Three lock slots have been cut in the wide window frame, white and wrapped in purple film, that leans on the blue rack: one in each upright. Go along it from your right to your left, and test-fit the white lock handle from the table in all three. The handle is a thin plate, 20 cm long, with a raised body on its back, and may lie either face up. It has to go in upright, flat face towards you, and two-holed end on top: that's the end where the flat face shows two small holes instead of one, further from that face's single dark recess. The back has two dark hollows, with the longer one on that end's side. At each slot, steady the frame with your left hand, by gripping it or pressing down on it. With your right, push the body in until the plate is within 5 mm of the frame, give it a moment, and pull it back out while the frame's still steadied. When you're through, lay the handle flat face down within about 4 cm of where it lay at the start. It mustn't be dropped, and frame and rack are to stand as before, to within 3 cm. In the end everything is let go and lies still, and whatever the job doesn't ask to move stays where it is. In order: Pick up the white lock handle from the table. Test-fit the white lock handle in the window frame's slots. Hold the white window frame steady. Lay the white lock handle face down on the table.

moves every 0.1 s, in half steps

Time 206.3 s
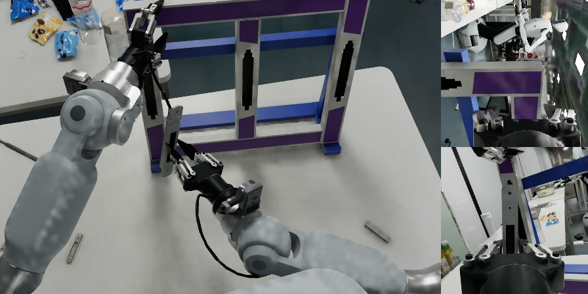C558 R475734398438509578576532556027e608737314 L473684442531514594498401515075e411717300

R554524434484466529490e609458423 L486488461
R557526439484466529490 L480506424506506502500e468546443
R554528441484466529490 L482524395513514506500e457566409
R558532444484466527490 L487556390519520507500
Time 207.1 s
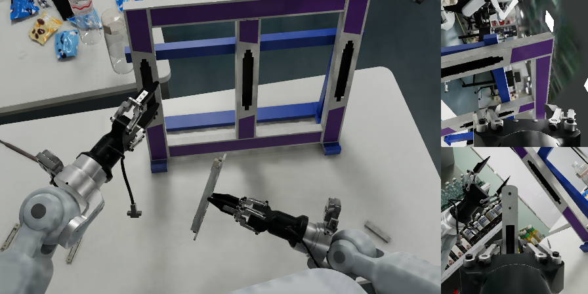C558 R495742370407484533514568572027e633722296 L472701405556494582510401486075e395732263

R546536461490472522490 L501594415524528511500e488522409
R532524476494482515490 L498596420524526511500
R519524485494490507490 L495594422523526513500
R509510490497494503490 L498598420523528513474
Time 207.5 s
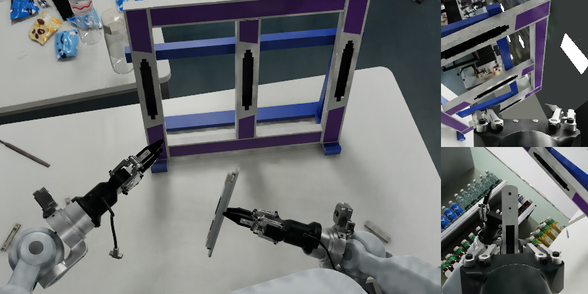C558 R501745366405476522498571570027e632724295 L474716389572485568513407466075e393734250

R503506497 L500598421523528513474
L503600422523528513482e486482490
L505596423523528513495e486482504
R499500498 L513596425523528515500
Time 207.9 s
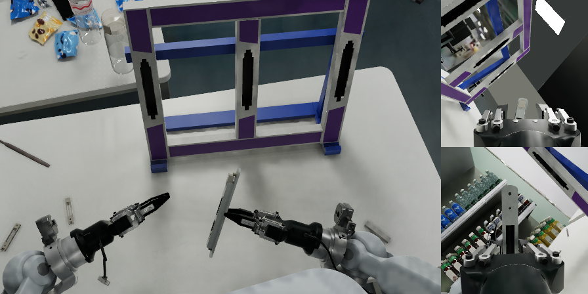C558 R501746365405476521497572570027e632725295 L476737368588481544511419443049e391733247

R499500498 L521590427523528513500
R499500498 L542570446520524510500
L557552466516518509500
L553520488510510503500
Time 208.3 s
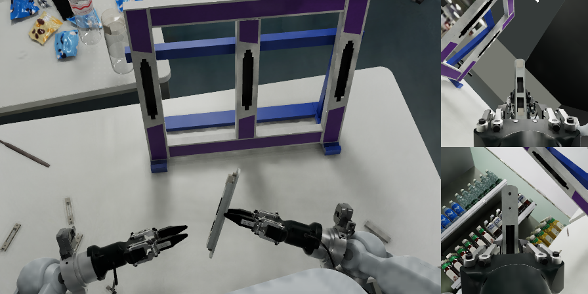C558 R501746365405476521497572570027e631725295 L486749357595482527506428431048e394736251

L538502505
L517496507
L506494502
hold
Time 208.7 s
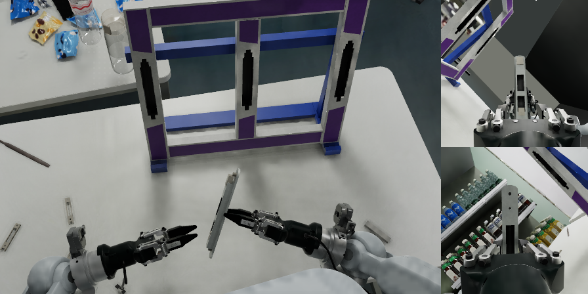C558 R501746365405476521497572569027e631725295 L489750358595482526505428431048e396737253

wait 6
L512498503
L523496507
L537490508
L541490510
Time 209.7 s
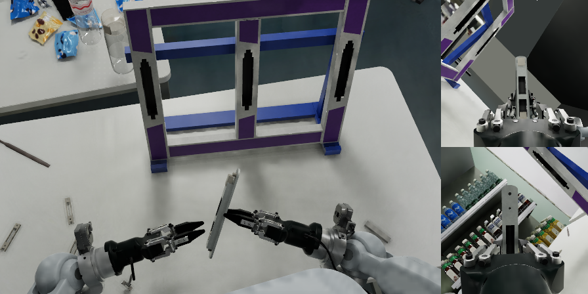C558 R501746365405476521497572569027e632725295 L494749360595482527506428431048e397738255

L536492506500500500500
L528494504
L518496501
L513498499
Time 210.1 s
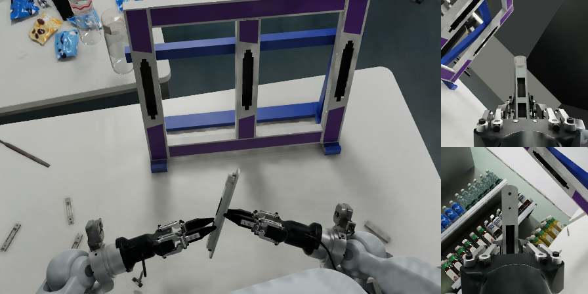C558 R501746365405476521497572569027e632725295 L499747361595482527506428431048e399739256

L504500499500500500460
L502500499500500500460
L502502499500500500464
L502502499498500499481
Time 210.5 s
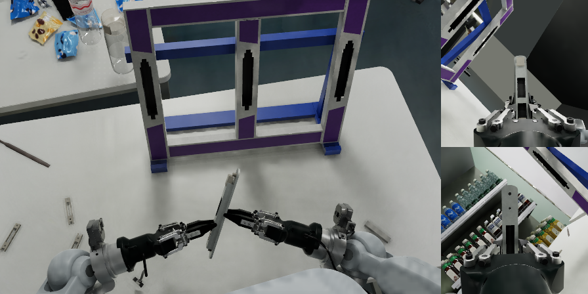C558 R501746365405476521497572569027e632725295 L499747361595482527506428431020e399739256

L501502498498500499481
L501502498500500500481
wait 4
R500500500500500500526
R500500500500500500526
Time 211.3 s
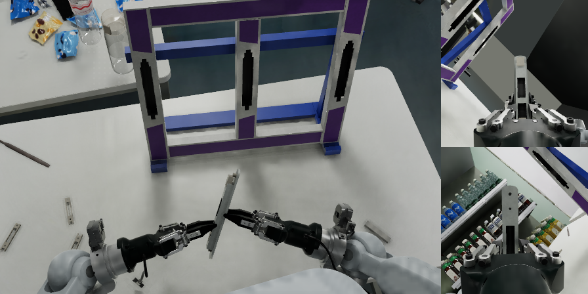C558 R501746365405476521497572569037e632725295 L499748361595482527506428431020e399740256

R500500500500500500523
R500500500500500500507
hold
hold
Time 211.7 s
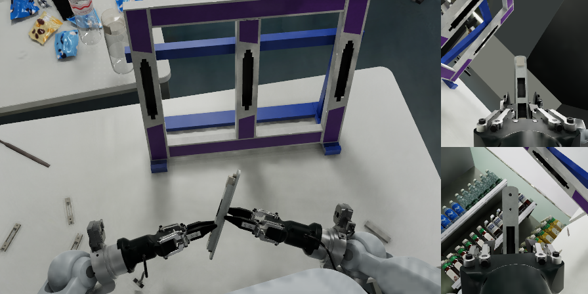C558 R501746365405476521497572569052e632724294 L499748360595482527506428431020e399740256

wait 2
R518504497
R533510493
R574506494 L495502505503504505490
R607496495 L490506507506506510490
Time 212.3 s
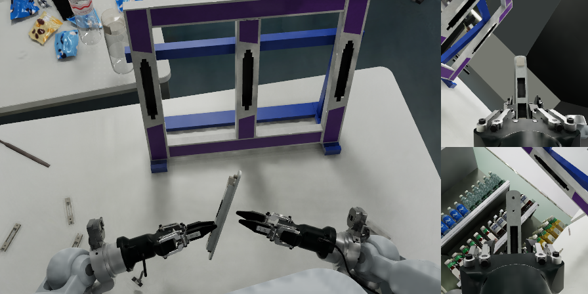C558 R511745363405475520496572569052e636718293 L499748360596484525506429430020e398738258

R622480501 L474516518512508522490
R620466503 L463524521518514532490
R617454504 L448526531522518540490
R617452504e527392493 L445530534525520544490
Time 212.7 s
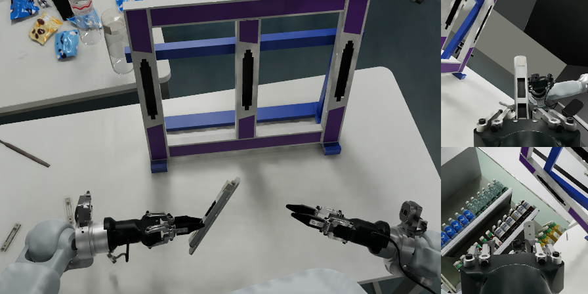C558 R536736363406474521496572569052e644698291 L492753363599505512513442419020e396731267

R600458506e516404501 L446528537527520545490
R586466506 L447526535527520545490
R560478502 L447528535527522545490
R539490503 L447528533527522545490e496430559
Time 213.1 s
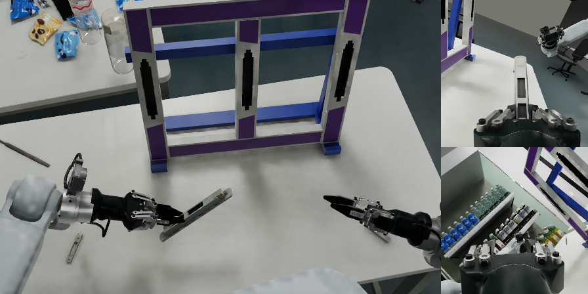C558 R550729364405475521496572570052e645683292 L483759368594533500514462409020e395721279

R518498501 L449530533527520545490e497430553
R508502502 L446534530527520545490
R502504501 L448540531525522544490
R502502501 L448544531525522544490
